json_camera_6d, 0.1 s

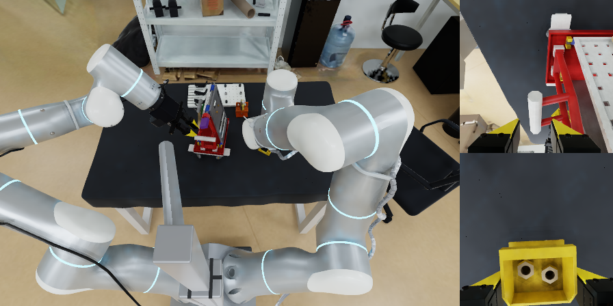R 168 -28 1095, -1 55 84, 53 -71 46, 56. L -129 -82 916, 62 49 61, 13 -83 54, 28. Camera 965, 2 -55 -84
{"right": {"position": [0.168, -0.028, 1.095], "rotation": [-0.845, -0.450, 0.288, 0.534, -0.706, 0.465], "gripper": 0.056}, "left": {"position": [-0.129, -0.082, 0.916], "rotation": [-0.772, 0.257, 0.581, 0.127, -0.833, 0.538], "gripper": 0.028}}

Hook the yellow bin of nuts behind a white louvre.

{"right": {"position": [0.184, -0.043, 1.111], "rotation": [-0.912, -0.351, 0.214, 0.411, -0.761, 0.502], "gripper": 0.014}, "left": {"position": [-0.129, -0.082, 0.916], "rotation": [-0.772, 0.256, 0.581, 0.128, -0.834, 0.537], "gripper": 0.028}}
